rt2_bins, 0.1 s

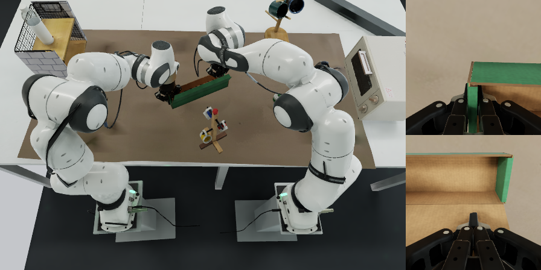R 524 -54 99, -17 -9 -98, 44 -90 1, 0. L 445 192 17, -12 2 -99, 45 -89 -7, 10. Camera -203 21 1079, 40 0 -92, 1 -100 0

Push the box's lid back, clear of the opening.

0 123 126 124 128 128 128 255 128 128 129 128 128 128 255
